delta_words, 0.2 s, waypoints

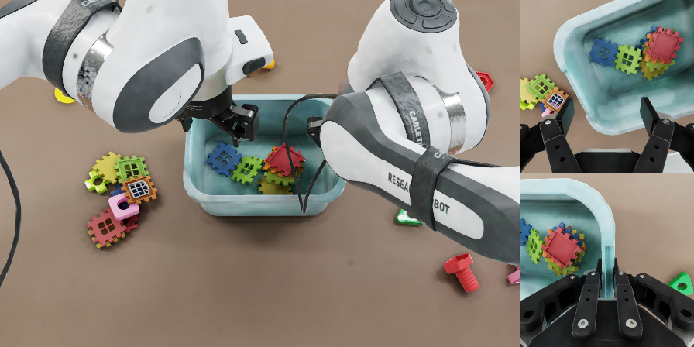R 130 757 350, -12 99 -1, 99 12 0, 14. L -66 687 345, 2 100 0, 94 -2 -34, 77. Camera 856, 1 93 38, 100 -1 0

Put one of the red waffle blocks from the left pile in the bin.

R right 0 close 14 L left 49 down 4 near 24 cw 8 tipright 1 open 1
